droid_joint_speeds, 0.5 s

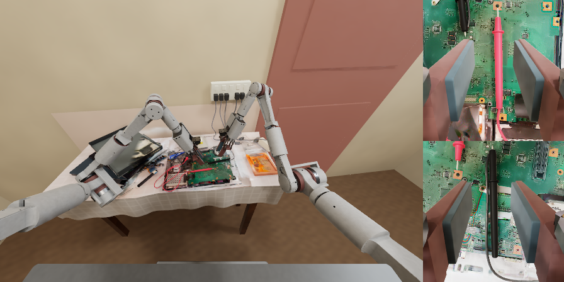R joints 163 -101 -93 -52 29 124 -76, 613 -39 97, -10 39 -92, 97 25 0, 28. L joints -140 -87 139 -104 -54 104 8, 560 51 98, 7 -40 -91, -99 -15 -1, 28. Torso joints 355. Base. Head 0 39. Camera 110 0 579, 77 0 -64, 0 -100 0

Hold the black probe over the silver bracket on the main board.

[-0.04, 0.00, -0.03, 0.02, -0.01, -0.04, -0.04, 0.65, 0.06, 0.00, 0.04, -0.01, 0.06, -0.04, 0.00, 0.64, 0.000, 0.000, 0.000, 0.000, 0.00, 0.00]
